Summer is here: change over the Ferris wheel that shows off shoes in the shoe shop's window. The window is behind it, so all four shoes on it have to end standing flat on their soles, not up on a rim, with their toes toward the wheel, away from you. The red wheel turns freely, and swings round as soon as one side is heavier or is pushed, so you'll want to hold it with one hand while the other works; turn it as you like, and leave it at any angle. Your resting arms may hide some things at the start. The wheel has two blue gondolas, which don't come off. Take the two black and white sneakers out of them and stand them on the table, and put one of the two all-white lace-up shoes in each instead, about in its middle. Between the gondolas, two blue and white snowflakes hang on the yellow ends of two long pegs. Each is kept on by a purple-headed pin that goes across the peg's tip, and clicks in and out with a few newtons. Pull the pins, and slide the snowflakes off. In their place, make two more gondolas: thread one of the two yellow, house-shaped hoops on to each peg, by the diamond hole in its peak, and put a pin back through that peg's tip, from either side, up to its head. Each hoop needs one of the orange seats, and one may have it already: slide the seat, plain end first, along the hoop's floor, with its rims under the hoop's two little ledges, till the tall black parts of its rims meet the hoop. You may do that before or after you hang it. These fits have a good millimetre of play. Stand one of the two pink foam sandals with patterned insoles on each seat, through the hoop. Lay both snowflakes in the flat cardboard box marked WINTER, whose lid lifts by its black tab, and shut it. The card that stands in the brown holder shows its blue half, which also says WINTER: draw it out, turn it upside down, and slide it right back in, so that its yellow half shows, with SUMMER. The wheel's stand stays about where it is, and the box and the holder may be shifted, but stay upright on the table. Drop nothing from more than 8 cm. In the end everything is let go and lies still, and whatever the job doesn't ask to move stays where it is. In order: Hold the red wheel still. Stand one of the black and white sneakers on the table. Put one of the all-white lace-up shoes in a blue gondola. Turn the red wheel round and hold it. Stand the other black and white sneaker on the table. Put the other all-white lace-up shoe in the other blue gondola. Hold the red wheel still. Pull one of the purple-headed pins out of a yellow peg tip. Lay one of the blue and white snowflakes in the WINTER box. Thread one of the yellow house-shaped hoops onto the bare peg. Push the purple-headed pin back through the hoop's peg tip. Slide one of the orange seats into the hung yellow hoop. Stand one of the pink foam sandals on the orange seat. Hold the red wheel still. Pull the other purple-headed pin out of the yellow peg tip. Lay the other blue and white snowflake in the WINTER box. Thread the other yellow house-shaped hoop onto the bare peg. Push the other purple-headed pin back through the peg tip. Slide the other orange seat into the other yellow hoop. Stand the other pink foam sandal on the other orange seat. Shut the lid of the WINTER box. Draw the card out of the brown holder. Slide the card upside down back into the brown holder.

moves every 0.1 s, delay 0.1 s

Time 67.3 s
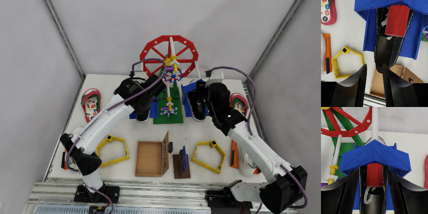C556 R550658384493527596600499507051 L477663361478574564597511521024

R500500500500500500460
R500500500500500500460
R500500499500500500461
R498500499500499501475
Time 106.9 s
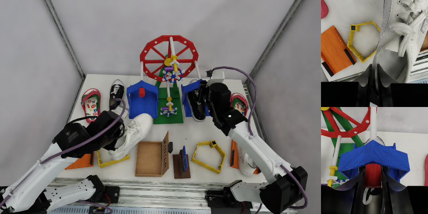C556 R551658384494527596600500507026 L456670325513580558592512463005

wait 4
L505502501499496501496
L511503504499492500496
L517504506499489500496
L518506507498486500496
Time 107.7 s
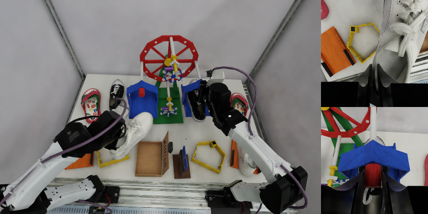C556 R551658384494527596600500507026 L459670326511580559593512466005

L517506507499484500496
L516505507500483500496
L514505507500483500496
L513505508500483501496
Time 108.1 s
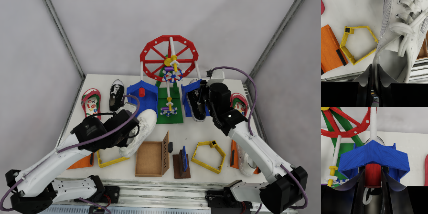C556 R551658384494527596600500507026 L466671329506580559597510477005

L510505512499483502496
L508505515500483502496
L506506518500483503496
L504506519500483503496
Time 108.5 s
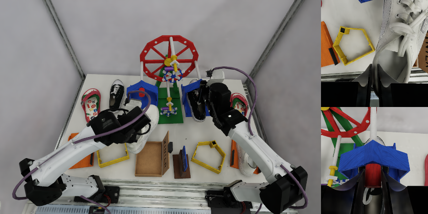C556 R551658384494527596600500507026 L472672333499581559599509490005

L504505521499483503496
L502505523499483504496
L499505525499485504496
L495505527499487505496
